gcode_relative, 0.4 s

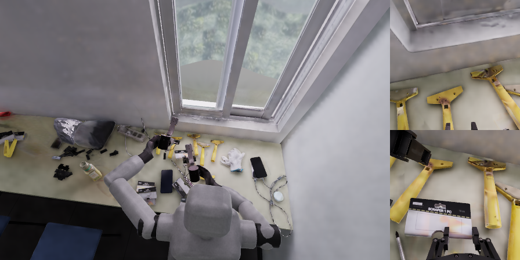R 493 126 51, 72 21 -66, 27 -96 -1, 37. L 579 225 117, 54 -12 -83, -21 -98 1, 34. Camera -99 48 1328, 54 3 -84, 8 -100 1

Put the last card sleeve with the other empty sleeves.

T1 G91 G1 X-7.3 Y2.5 Z4.0 A-0.1 B0.1 C2.2 S34.8
T2 G91 G1 X0.0 Y0.0 Z0.0 A0.0 B0.0 C0.0 S35.8
